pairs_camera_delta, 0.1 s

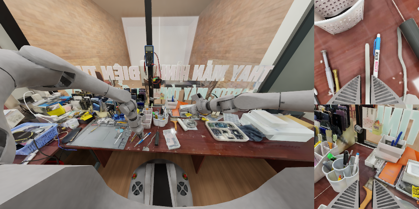R 210 46 739, -42 16 89, 86 -26 45, 26. L -132 270 719, 10 78 62, 85 26 -46, 18. Base. Camera 618, 0 -86 -50

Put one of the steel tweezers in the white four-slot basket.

R: position x=+0 y=+0 z=+0 grip=+1 | L: position x=+2 y=+1 z=+1 grip=+1 | base forward=+0 left=+0 turn_left=+0.0
